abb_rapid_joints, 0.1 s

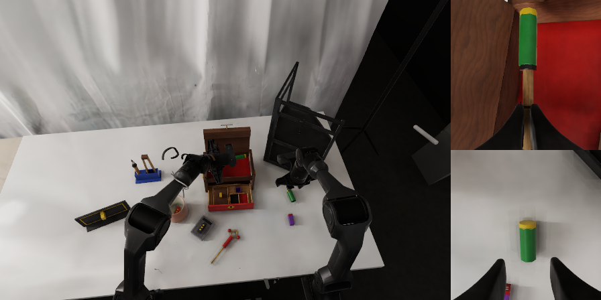R joints 7 104 -72 2 60 -8, 348 -269 85, 1 0 -100, 18 -98 0, 39. L joints -32 117 -91 -14 28 68, 462 -3 133, 50 -40 -77, -86 -13 -49, 8. Camera -121 25 1057, 56 -4 -82, -9 -100 -1
T_ROB_R: MoveAbsJ [6.7,104.2,-72.1,1.8,60.4,-7.6], vmax, fine, tool0;
T_ROB_R: g_MoveTo 39.0;
T_ROB_L: MoveAbsJ [-32.4,116.8,-91.0,-13.5,27.6,67.7], vmax, fine, tool0;
T_ROB_L: g_MoveTo 8.1;

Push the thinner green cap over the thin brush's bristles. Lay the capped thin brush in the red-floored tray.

T_ROB_R: MoveAbsJ [6.5,105.0,-71.6,1.5,60.0,-7.5], vmax, fine, tool0;
T_ROB_R: g_MoveTo 40.1;
T_ROB_L: MoveAbsJ [-32.4,116.8,-91.0,-13.5,27.5,67.7], vmax, fine, tool0;
T_ROB_L: g_MoveTo 0.0;
